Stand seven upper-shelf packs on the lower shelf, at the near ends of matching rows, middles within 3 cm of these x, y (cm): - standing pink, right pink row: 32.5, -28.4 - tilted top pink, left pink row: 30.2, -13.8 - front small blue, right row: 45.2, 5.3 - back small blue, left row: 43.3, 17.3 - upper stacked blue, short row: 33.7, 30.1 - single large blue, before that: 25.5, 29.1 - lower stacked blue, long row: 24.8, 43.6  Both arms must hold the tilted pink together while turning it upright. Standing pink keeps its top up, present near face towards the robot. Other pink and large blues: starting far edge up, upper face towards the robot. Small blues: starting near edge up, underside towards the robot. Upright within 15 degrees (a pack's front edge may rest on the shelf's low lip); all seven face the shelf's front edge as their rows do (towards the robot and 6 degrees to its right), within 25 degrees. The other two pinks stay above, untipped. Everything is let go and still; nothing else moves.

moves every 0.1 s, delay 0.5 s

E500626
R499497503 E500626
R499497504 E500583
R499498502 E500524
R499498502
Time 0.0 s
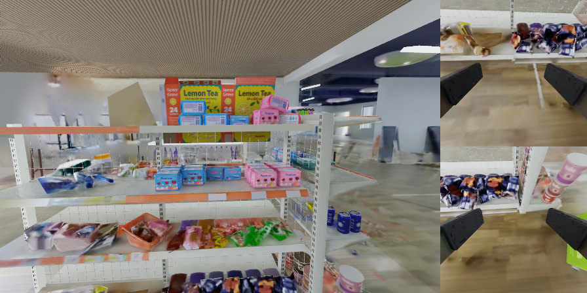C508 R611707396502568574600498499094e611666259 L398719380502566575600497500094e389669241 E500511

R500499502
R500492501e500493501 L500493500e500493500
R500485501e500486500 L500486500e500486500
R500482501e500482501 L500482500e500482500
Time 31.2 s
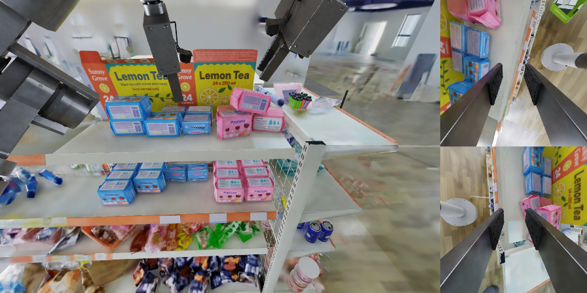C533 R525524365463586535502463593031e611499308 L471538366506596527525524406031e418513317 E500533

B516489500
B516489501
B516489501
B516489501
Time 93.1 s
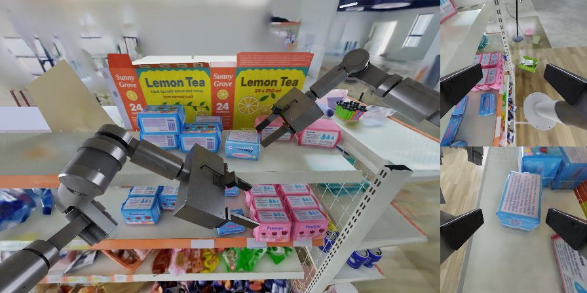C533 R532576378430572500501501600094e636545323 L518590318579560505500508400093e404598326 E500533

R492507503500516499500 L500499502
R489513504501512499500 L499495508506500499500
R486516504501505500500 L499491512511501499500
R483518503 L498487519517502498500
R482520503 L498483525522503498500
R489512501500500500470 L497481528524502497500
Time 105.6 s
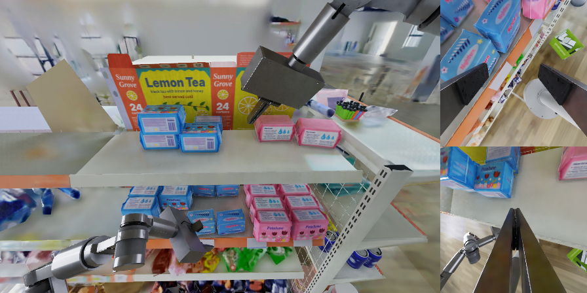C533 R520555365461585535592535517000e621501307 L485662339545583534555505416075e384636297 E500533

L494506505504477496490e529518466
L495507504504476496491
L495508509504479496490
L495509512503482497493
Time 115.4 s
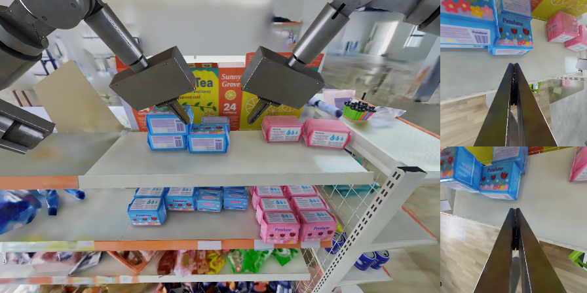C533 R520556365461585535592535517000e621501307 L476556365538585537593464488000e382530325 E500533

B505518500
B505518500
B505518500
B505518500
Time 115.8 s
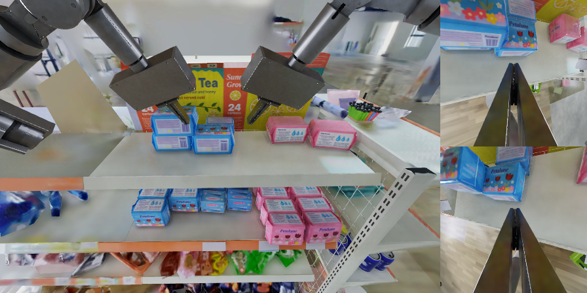C533 R520556365461585535592535517000e621501307 L476556365538585537593464488000e382530325 E500533

B505518500
B506518500
B506518500
B506518500
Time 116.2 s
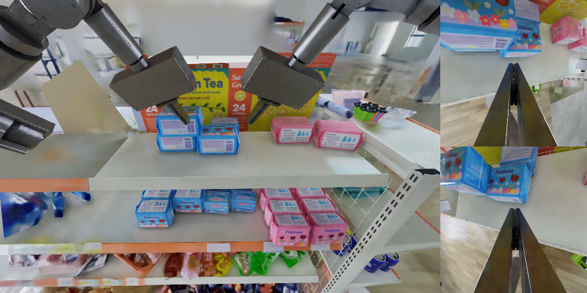C533 R520556365461585535592535517000e621501307 L476556365538585537593464488000e382530325 E500533

B505518500
B505518500
B505518500
B505518500
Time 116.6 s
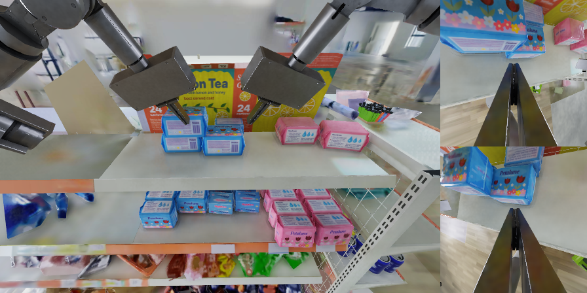C533 R520556365461585535592535517000e621501307 L476556365538585537593464488000e382530325 E500533

B505518500
B505518500
B505518500
B506518500
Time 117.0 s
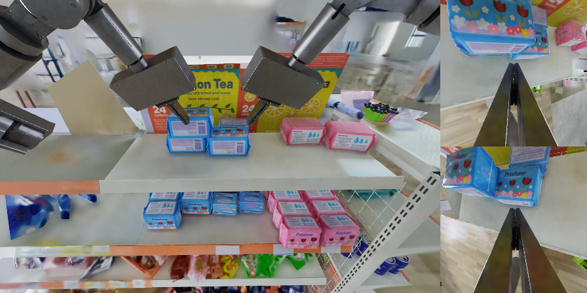C533 R520556365461585535592535517000e621501307 L476556365538585537593464488000e382530325 E500533

B506518500
B506518500
B505518500
B505518500
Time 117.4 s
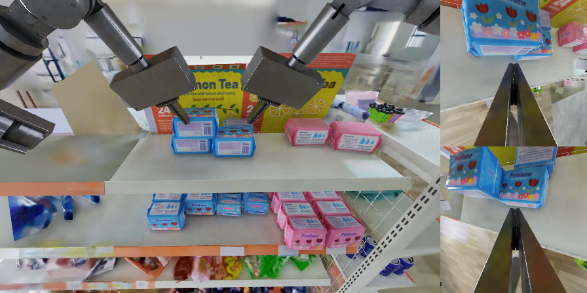C533 R520556365461585535592535517000e621501307 L476556365538585537593464488000e382530325 E500533

B505518500
B505518500
B505518500
B505518500
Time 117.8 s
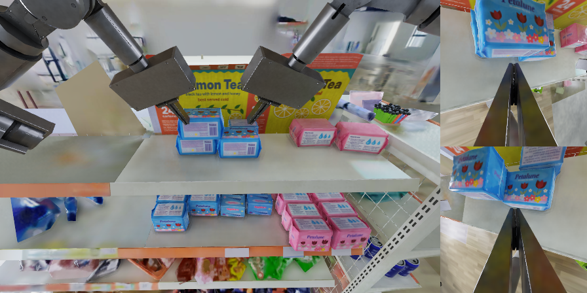C533 R520556365461585535592535517000e621501307 L476556365538585537593464488000e382530325 E500533

B505518500
B506518500
B506518500
B506518500
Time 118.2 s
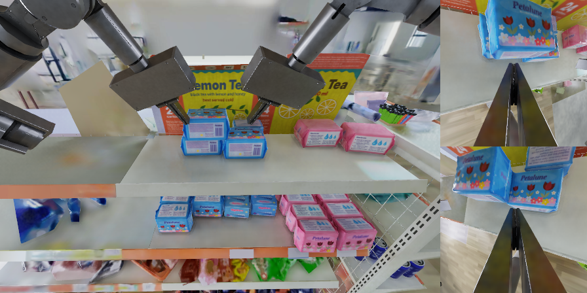C533 R520556365461585535592535517000e621501307 L476556365538585537593464488000e382530325 E500533

B504514500
B503509500
hold
hold
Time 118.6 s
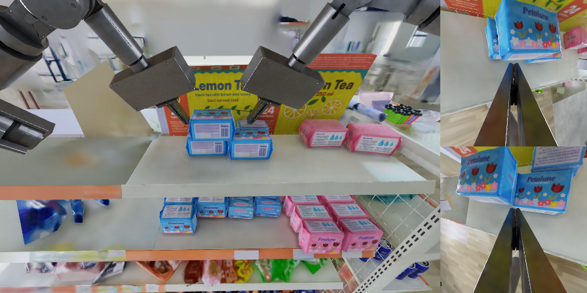C533 R520556365461585535592535517000e621501307 L476556365538585537593464488000e382530325 E500533

hold
hold
R498509519 L498510520
R497519538500501499500 L496519540
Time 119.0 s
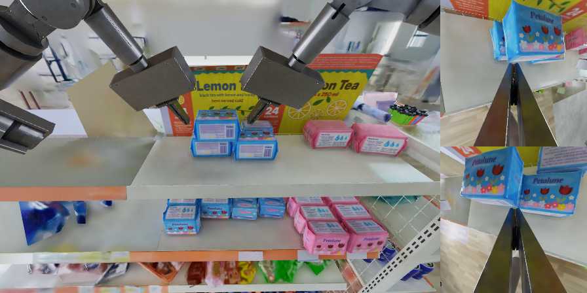C533 R520556365461585535592535517000e621501307 L476556365538585537593464488000e382530325 E500533

R498522537 L496522538
R497520529 L498520529
R496515520 L502515520
R494511512 L506510513
R490505505 L510505506
R488502501 L512502502
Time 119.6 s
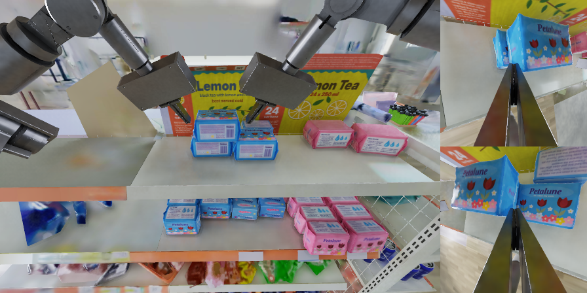C533 R520560375462586535592534516000e618505311 L475560375538585537593464487000e383534326 E500533

R487501500 L513500500
R487500500 L513500500
R492500499 L508500500
R497500500 L503500500
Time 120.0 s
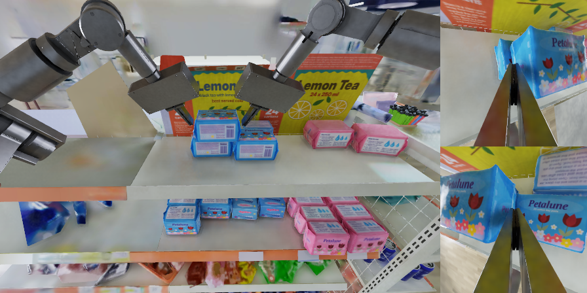C533 R518565382462586535593534516000e614509315 L475565382538585537593464487000e384537328 E500533

hold
R498499499
R498499499 L502499499
hold
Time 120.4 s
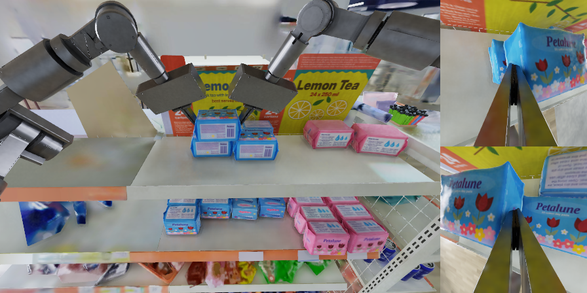C533 R514566383463586536593533516000e610509316 L480566383537585538593465488000e389537328 E500533

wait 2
R499486493 L502486494
R499473487 L502473488499501500500
R501477466 L505476468
R504487447500501501500 L508486450500502499500
R504492466 L506493467
R501496492 L503497492
R498499499 L502499500
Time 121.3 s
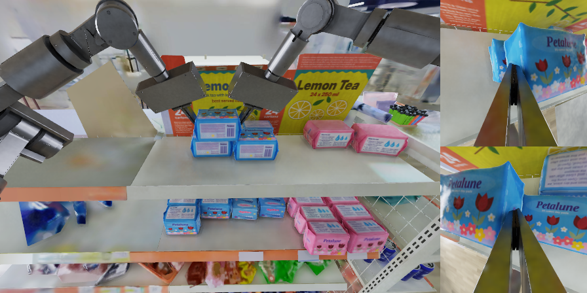C533 R514564381464586535593533515000e610508314 L480563382536586537593466488000e389535328 E500533

R498499499
hold
L502499500
R498500499
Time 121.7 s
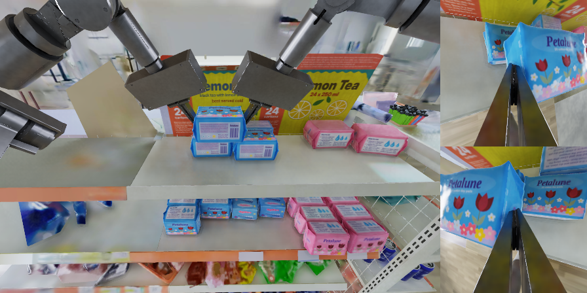C533 R516558368464586536593533514000e615501308 L481557368537586536593466486000e388530326 E500533

hold
R498499499 B495500500
R498499499 B490500500
B485500500
B482500500
B481500500
B481500500
B481500500
B481499500
B480499500
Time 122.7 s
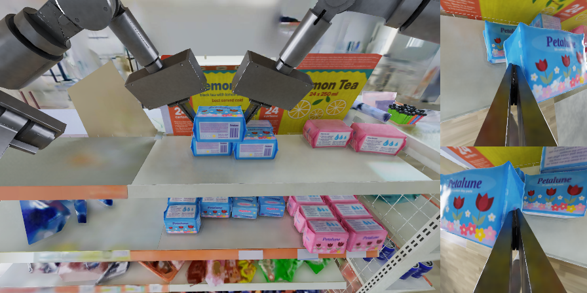C533 R516558368464586536593533514000e615501308 L481557368537586536593466486000e388530326 E500533

B480499500
B480499500
B481499500
B481499500
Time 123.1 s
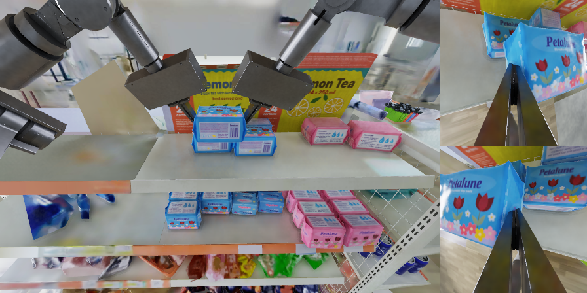C533 R516558368464586536593533514000e615501308 L481557368537586536593466486000e388530326 E500533

B481499500
B481500500
B480500500
B480500500
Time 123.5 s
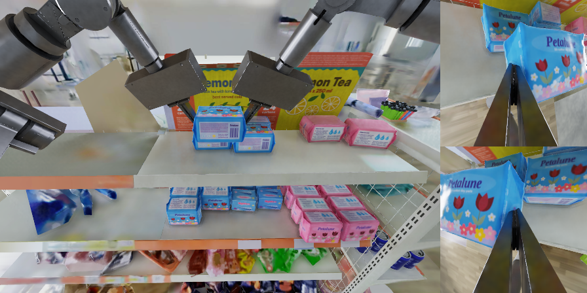C533 R516558368464586536593533514000e615501309 L481557368537586536593466486000e388530326 E500533

B480499500
B481499500
B481499500
B481499500
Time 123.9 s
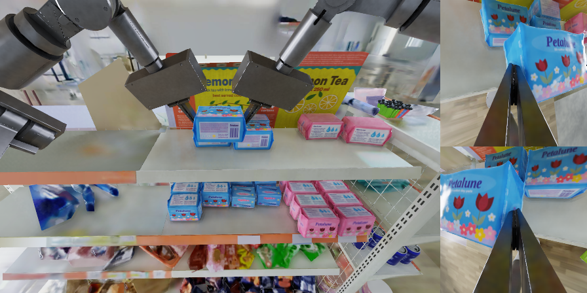C533 R516558368464586536593533514000e615501308 L481557368537586536593466486000e388530326 E500533

B481499500
B480499500
B480499500
B481499500
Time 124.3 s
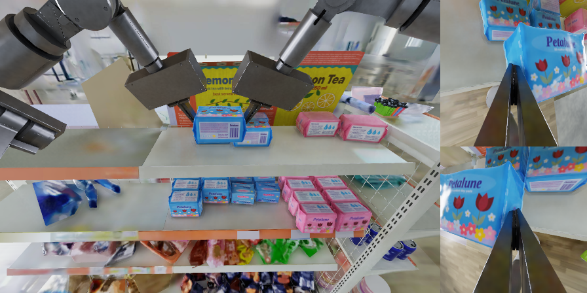C533 R516558368464586536593533514000e615501308 L481557368537586536593466486000e388530326 E500533

B481499500
B481499500
B481500500
B480500500
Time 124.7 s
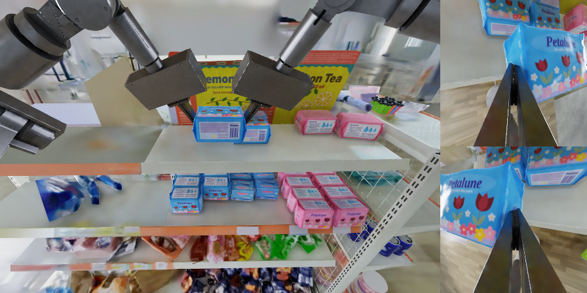C533 R516558368464586536593533514000e615501309 L481557368537586536593466486000e388530326 E500533

B480500500
B480499500
B481499500
B481499500
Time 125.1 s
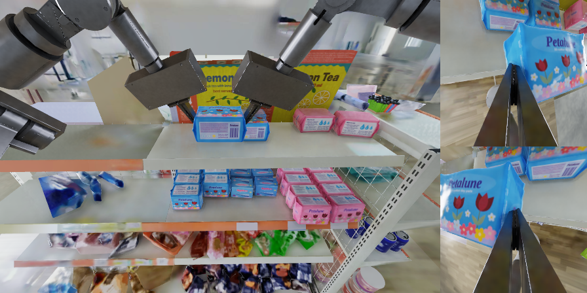C533 R516558368464586536593533514000e615501308 L481557368537586536593466486000e388530326 E500533

B481499500
B481499500
B480499500
B480499500
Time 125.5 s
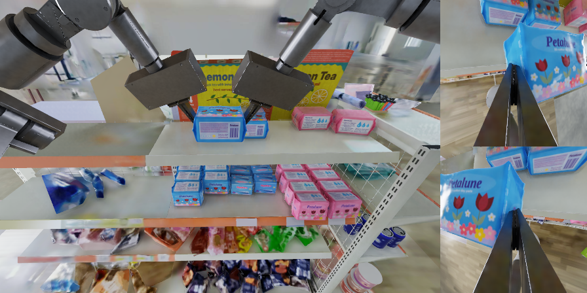C533 R516558368464586536593533514000e615501309 L481557368537586536593466486000e388530326 E500533

B480499500
B481499500
B481500500
B486500500
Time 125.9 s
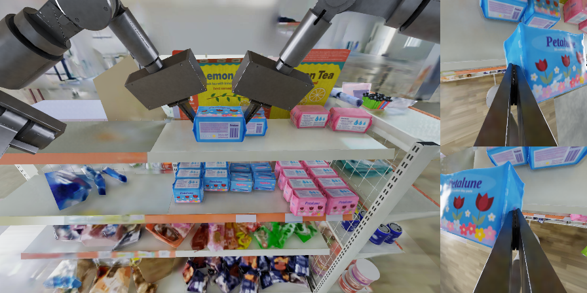C533 R516558368464586536593533514000e615501308 L481557368537586536593466486000e388530326 E500533

B491500500
B495499500
hold
hold
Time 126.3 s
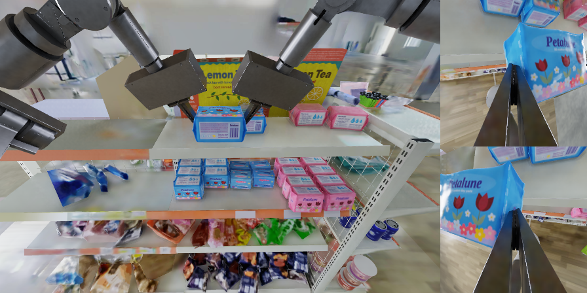C533 R516558368464586536593533514000e615501308 L481557368537586536593466486000e388530326 E500533

hold
hold
R495525495495500500500 L498525495495500499500
R492551490490500500500 L495551490490500499500
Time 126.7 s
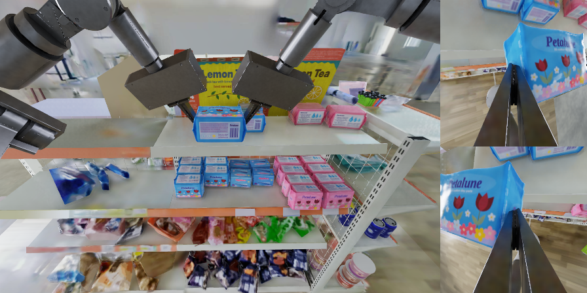C533 R516558368464586536593533514000e615502309 L481557368537586536593466486000e388531326 E500533

R491562490491499500500 L495562491491500500500
R492562493494499500500 L496562493494499500500
R495561497499500501500 L498562497499500499500
R496561500504500501500 L500562501503500499500
R498562502506499500500 L501562503505500499500
R498562504507499500500 L502563503507500499500
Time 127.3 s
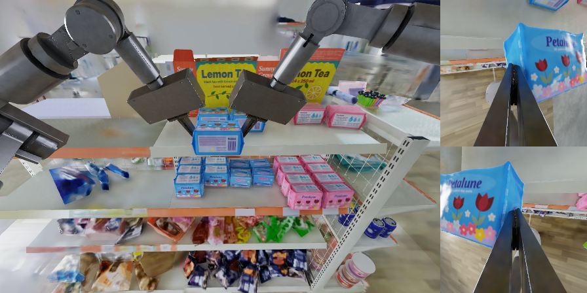C533 R514571365464589529593534511000e615507313 L480571366537588529593465489000e385539328 E500533

R498561504508500501500 L502562503508500499500
R498561503509500501500 L501562503509500500500
R498558503513499500500e476508508 L501559503513500500500
R497555504517498500500e469512509 L502556504516500500500
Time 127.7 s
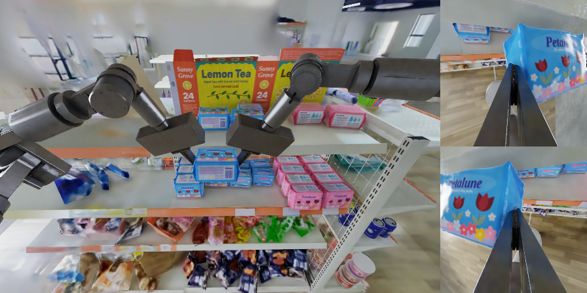C533 R513598365464589530593534512000e615516319 L478597366537588530593465489000e379557330 E500533

R497552503521498499500 L502553504520500500500
R497550504524498499500 L501550504523501500500
R495542506525497499500 L501543506524501500500e495570468
R496536509525498500500 L501538509524501500500e497567464
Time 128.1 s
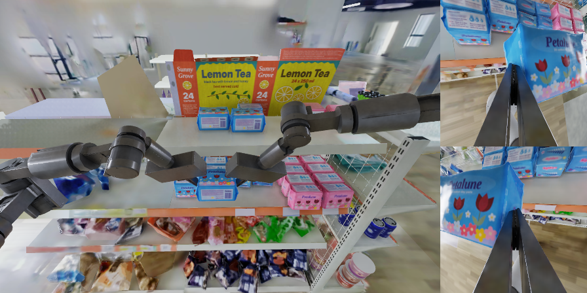C533 R513624367464584542593533515000e611525323 L479623368536583542593467485000e375577328 E500533

R497527513525499501500e486577507 L502529512524500499500
R497520515525499501500e489574501 L501521516525500500500
R497517518524500500500 L502517518525501500500
R497515520525500500500 L501515519525501500500
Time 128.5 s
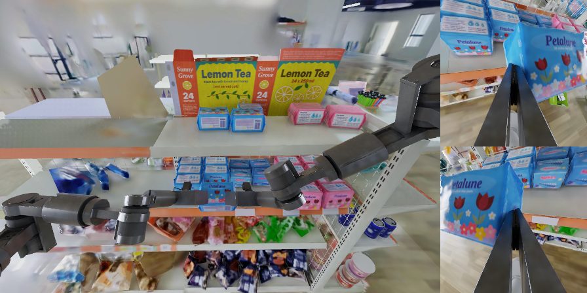C533 R513644371465566566594525525000e600540329 L479644371536566566593474476000e373601320 E500533

R497513520524499500500e493563487 L501513520524500501500
R497514518525499500500e495566482 L503513519525501501500
R499515519525500501500 L504512519525501501500
R497515517524499500500 L502514520525500501500
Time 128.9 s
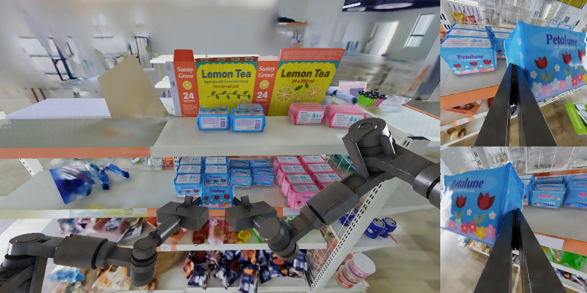C533 R513654378464537586593514533000e594571332 L478654379535538586594485468000e372622307 E500533

R497514516520499500500 L504512516522501501500
R498514514517499500500e486550468 L505513513518501502500
R497515509511499500500e490540472 L504512510511501501500
R498517505505500500500 L505512506505501500500
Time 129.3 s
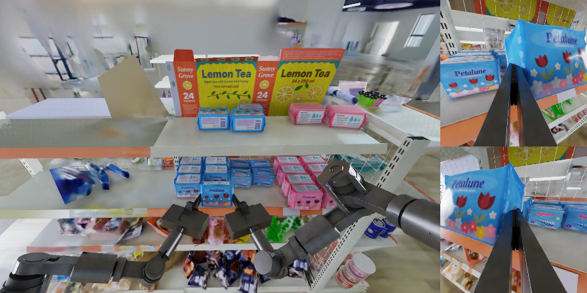C533 R513660388464503593593501536000e589597326 L478660388535504594594498465000e377632300 E500533

R498516503 L502513505
R498514503 L503513502
R498508501 L502507501
R498502499 L502502500
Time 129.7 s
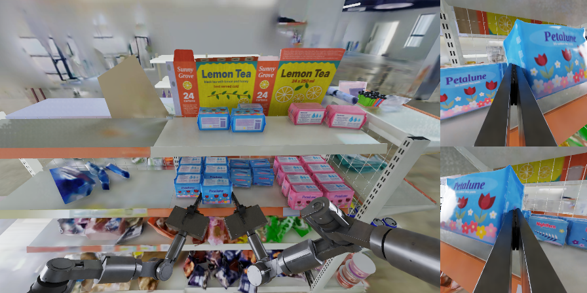C533 R512665395463477590593491536000e582617315 L477666396535478591594509466000e391636299 E500533

hold
hold
hold
hold
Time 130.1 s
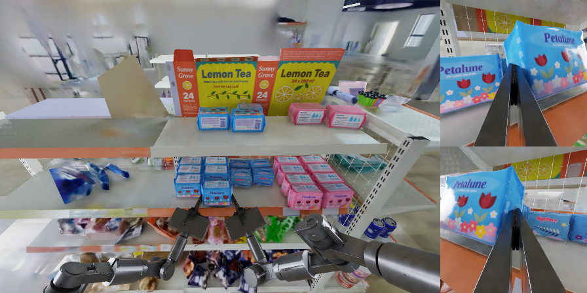C533 R512671397464474590593490535000e578625308 L478671398535475590594510466000e399638297 E500533

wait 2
R506500499 L494500499
R514500500 L487500499
R517500501 L483500500
R517500500 L482500500
R511498481 L490498481
R504497462e524500503 L497497461
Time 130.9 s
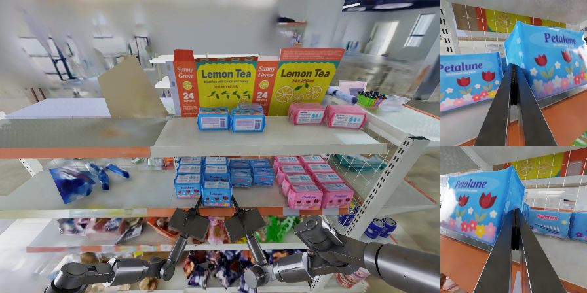C533 R512672396464474590593491535000e578626307 L478671397535475590594510466000e399639297 E500533

R501494462494500500500e528493509 L499495461495500500500
R501492468490500500500 L499493468490500500500
R503486480484500500500 L497489479484500499500
R503484488479500500500 L498486486479500499500
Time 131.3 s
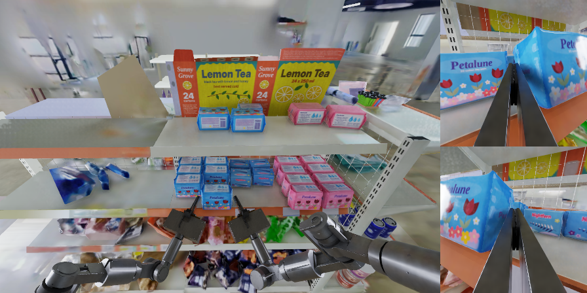C533 R517672396463475589593491536000e582625309 L473672396536476590593510465000e394638297 E500533

R503481492477500500500 L497483490476500499500
R502481492476500500500 L498483491475500499500
R502480492475500500500 L498483491475500499500
R502480492475500500500 L499482490475500499500
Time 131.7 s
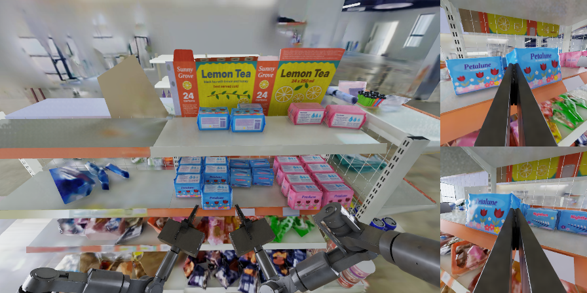C533 R517669379462485591592494538000e594619315 L473669380537485592593507464000e380638294 E500533

R502480492475500500500 L499481491475500499500
R501479492475500500500 L500481491474500499500
R501473493476501500500e519438505 L500476492475500500500
R501468493476501500500e519434500 L500469492475500500500
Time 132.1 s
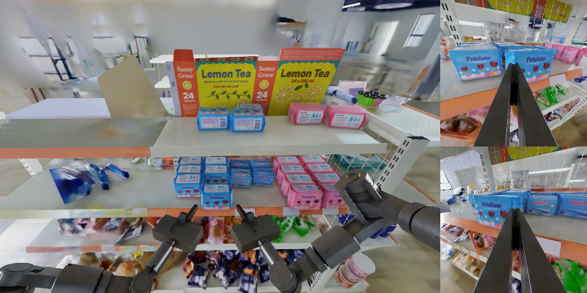C533 R518662374462518591592507537000e604598325 L473662375537518591593493464000e367632296 E500533

R501461494475500500500 L501460493475500499500
R500454495475500500500 L501454493475500499500e507444531
R500447497477501501500 L501449494478500500500e509446526
R499444496479501501500 L502446494479500500500
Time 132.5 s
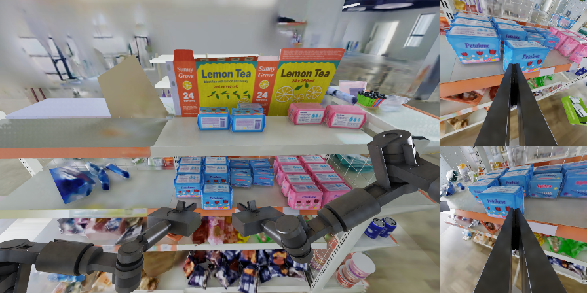C533 R518654370462550578593520532000e611573330 L472655371537550578593480469000e365619306 E500533

R500441496483501501500 L502441495483501499500
R499439496487501501500 L501439495487500499500
R500438496490502501500 L500438495490500500500
R499437495491501501500 L501436495492500500500
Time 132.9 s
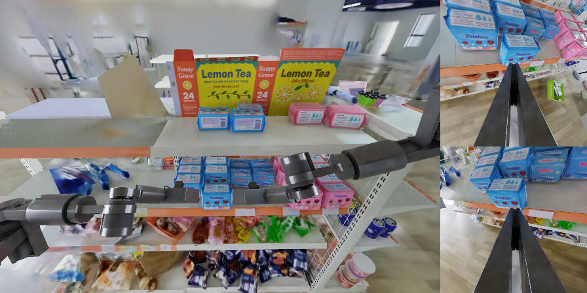C533 R519639367463576553593529524000e618544328 L472638367537575554593469479000e367597320 E500533

R501437496492500500500 L502436497493500500500
R501440497493500500500 L503439497493500500500
R507445503494500500500 L512445506495500500500
R514453508495500500500 L519453514496500500500
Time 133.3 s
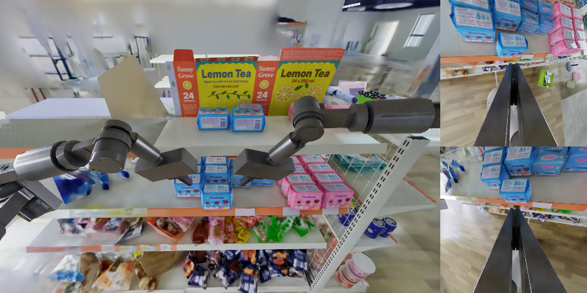C533 R518614365462586535593534516000e622527322 L472614365538586535593465487000e371574327 E500533

R523464516e506489492 L530466525
R530472523e511492492 L538474534
R534477526500500500500 L543479538500499500500
R535478526 L544480539
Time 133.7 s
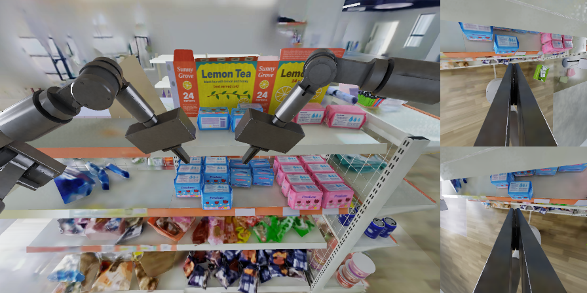C533 R519588364463589525593536512000e623519318 L473588365538589526593463491000e378554329 E500533

R520488515 L527489521
R505497504 L508497504
hold
hold
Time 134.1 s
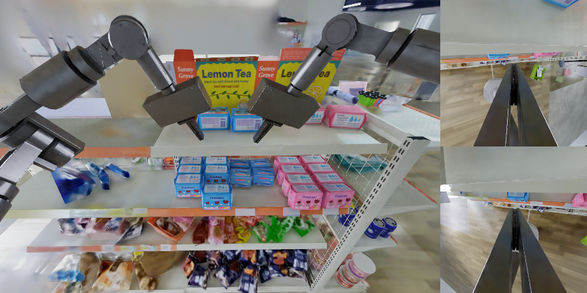C533 R529574372463590522593536511000e625515316 L486574377538590523593463492000e395541330 E500533

hold
hold
B504498500
B508496500
